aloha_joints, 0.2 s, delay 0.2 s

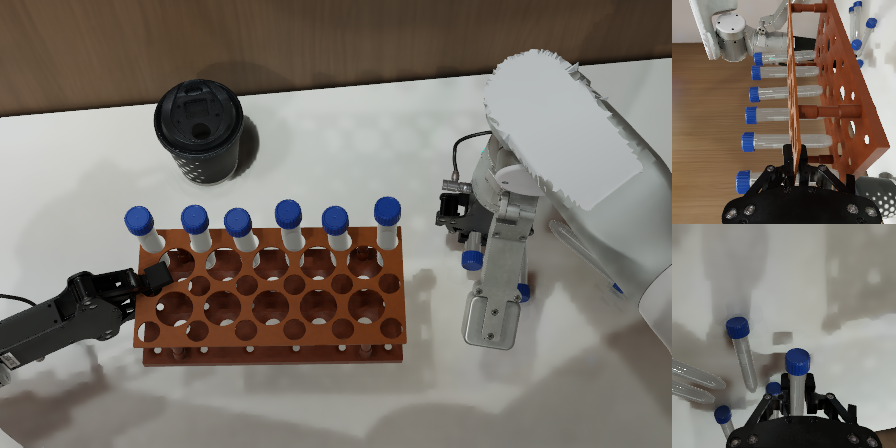R joints 88 9 -110 -33 -8 -51 62, 606 -141 58, 12 4 -99, 22 97 7, 13. L joints -69 57 92 -74 30 -49 31, 527 150 199, 35 -94 0, 0 1 -100, 4. Camera 208 35 970, 42 -4 -91, -10 -100 0
[-1.204, 1.001, 1.597, -1.283, 0.531, -0.853, 0.537, 0.06, 1.542, 0.161, -1.915, -0.575, -0.132, -0.895, 1.075, 0.19]

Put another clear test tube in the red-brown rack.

[-1.204, 1.001, 1.597, -1.283, 0.531, -0.853, 0.537, 0.00, 1.618, 0.320, -1.819, -0.739, 0.111, -0.741, 1.211, 0.00]
